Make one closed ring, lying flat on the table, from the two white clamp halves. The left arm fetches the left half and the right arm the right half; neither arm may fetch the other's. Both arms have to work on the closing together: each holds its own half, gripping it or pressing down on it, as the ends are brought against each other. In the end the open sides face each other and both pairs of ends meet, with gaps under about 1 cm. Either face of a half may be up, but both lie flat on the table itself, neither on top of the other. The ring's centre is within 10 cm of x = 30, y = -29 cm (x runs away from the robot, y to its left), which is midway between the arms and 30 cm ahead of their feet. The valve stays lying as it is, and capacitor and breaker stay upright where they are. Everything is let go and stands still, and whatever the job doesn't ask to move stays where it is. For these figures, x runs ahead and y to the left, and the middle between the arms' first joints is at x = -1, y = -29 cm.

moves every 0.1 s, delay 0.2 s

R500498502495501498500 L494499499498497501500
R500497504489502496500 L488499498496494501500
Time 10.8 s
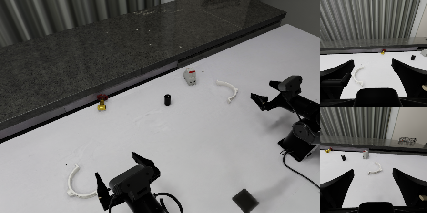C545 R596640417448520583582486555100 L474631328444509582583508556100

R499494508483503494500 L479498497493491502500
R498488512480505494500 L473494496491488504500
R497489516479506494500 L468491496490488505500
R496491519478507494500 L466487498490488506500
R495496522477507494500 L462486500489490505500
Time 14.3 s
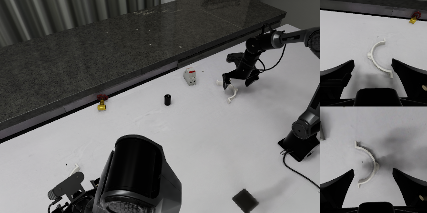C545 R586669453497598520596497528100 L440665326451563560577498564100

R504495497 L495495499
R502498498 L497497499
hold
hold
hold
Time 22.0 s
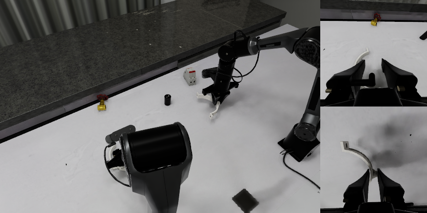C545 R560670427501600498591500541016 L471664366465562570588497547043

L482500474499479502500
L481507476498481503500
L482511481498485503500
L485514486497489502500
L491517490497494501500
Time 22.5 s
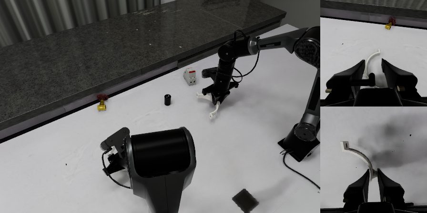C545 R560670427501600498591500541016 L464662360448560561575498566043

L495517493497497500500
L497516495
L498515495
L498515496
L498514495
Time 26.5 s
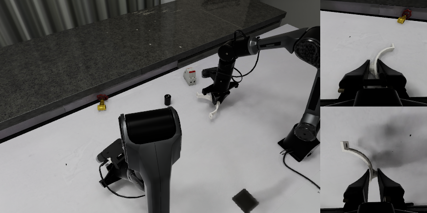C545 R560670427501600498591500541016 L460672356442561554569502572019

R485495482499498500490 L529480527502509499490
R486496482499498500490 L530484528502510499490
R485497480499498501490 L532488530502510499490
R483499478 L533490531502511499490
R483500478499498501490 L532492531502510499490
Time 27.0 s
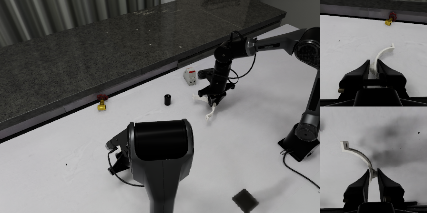C545 R555668423500600499591500542016 L468666362448562558575501566019

R482501478 L533496531502511499490
R481504478499498501490 L534499531501511499490
R482506479 L533500530501511499490
R481509480498498501490 L534501530501511499490
R480510481 L535502530502511500490
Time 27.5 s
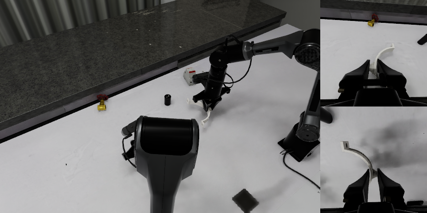C545 R549668415500600499589500546016 L481664375458562566584497555019

R480510482498499502490 L534502528502511500490
R484507487 L525500521502509500490
R485506489 L521498517502507500490
R486506491499499502490 L521498515502506499490
R486506492 L521499514502506499490
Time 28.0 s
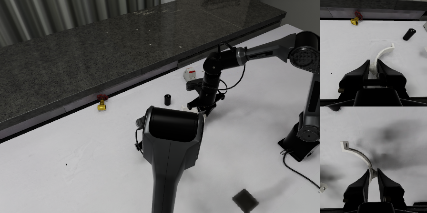C545 R544671410500600498588501548016 L492667384466562570589497545019

R488506493 L519499512502505499490
R489505493 L516498510502504499490
R490504493 L514496510503503499490
R490504494 L513495510503503499490
R490504494 L512495509503503499490
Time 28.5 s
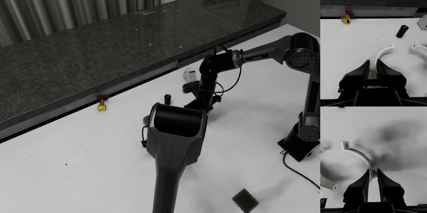C545 R540672408500600498587501549016 L498669387470563572591497540019

R491504494 L512494509503503499490
R492503495 L511494508503502499490
R493502496 L508493507503502499490
R494502496 L506493506503501500490
R495502496 L504493505503501500490
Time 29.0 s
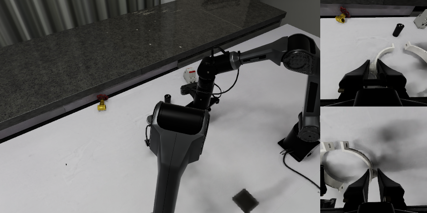C545 R538673407500600498587501549016 L501670389472563573592497538019

R495501496 L504492505503501500490
R495501496 L503491505503501500490
R496501497 L503491505503501500490
R497501498 L503492505503501500490
L502493504
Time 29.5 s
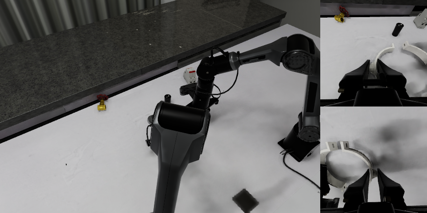C545 R537673406499600498587502548016 L502670389473563573592496538019

L501494503
L501495502
L501497501
hold
hold
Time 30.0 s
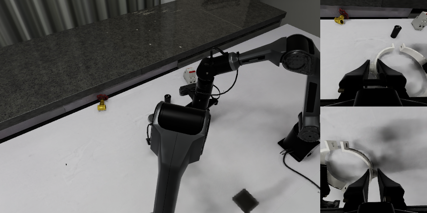C545 R537674406499600497588503548016 L502669390473562574593496538019

hold
hold
R498503500500499500509 L502502501500501500509
R496505499 L504505502
R495506498 L505506503
R495505498 L504507502
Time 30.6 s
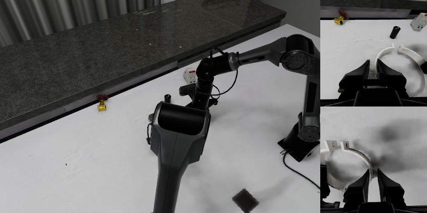C545 R536674406499600498587503548017 L503668391473561575593495537020

R495504498 L504508502
R494503498 L505508502
R494502498 L505508502
R495501499 L502507500
R497500499 L501506499
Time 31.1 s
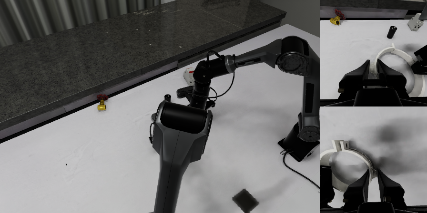C545 R534676405499600497587502549017 L505669392474560576593495536020

R498499500 L502505499
R498498499 L502505499
R498498499 L502505499
R498498500 L502504500
R498498500 L502503500
R498498500 L502502500
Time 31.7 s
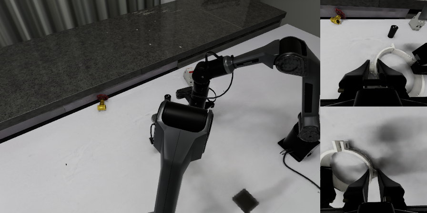C545 R534677405499600497587502549017 L505670392473560575593495537020

R499498500 L502502499
R498498500 L501501500
R498498500
R498498500
R499499500
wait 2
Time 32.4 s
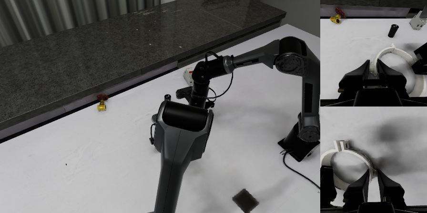C545 R534677405500600497587502549017 L505670392473561575593496537020

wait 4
R499499500500500501516 L501501500499500500514
R499499500500500501516 L501501500499500500513
R501500500500500500510 L499500499500500500507
R504501500 L495500498
R505501501 L495500498
R504501501 L495500498
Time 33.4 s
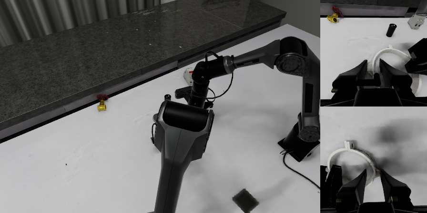C545 R532676404497600498587504549032 L507671392475561575593495536032

R504501500 L496500498
R506491500 L497491492
R508482500 L499482487
R513472498501500499500 L498472480
R517467497 L499468475
R527469492503501500500 L496468468
R536474488504501500500 L493470463
R529487491504500498500 L496481474
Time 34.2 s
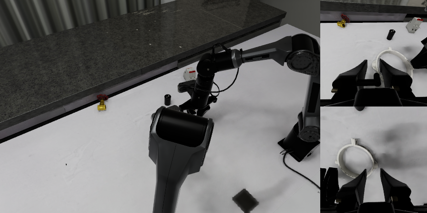C545 R535666403495600499587506549032 L505661386473560575593495537032

R517498496502499497500 L500493486
R508505500501499497500 L503501495
R506507501501499497500 L505504497
R505506502501499497500 L505504498
R504506502501499497500 L505504499
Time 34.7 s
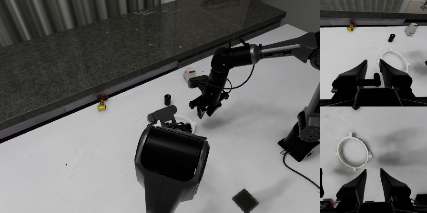C545 R542660400493600501587505548032 L502654379472559576592495538032

R503505502 L504503499
R503505501 L502502499
R502505500
R502504499
R501503499
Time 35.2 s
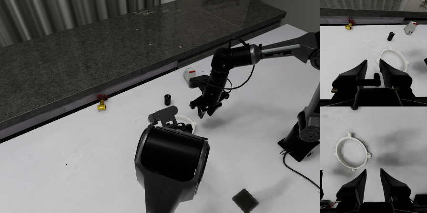C545 R543660401494600502587504549032 L503655378474561575593494537032

hold
hold
hold
hold
hold
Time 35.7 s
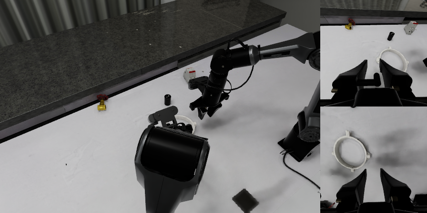C545 R543661400496600502587503549032 L504655378474561575593494537032

hold
hold
hold
hold
hold
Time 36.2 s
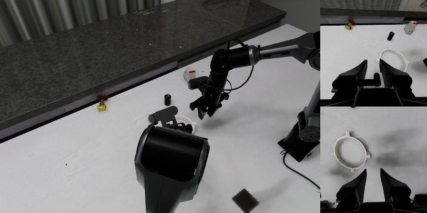C545 R543661400496600502587503549032 L504655378474561575593494537032

hold
hold
hold
hold
hold
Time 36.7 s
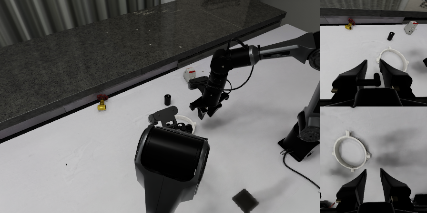C545 R543661400496600502587503549032 L504655378474561575593494537032

done
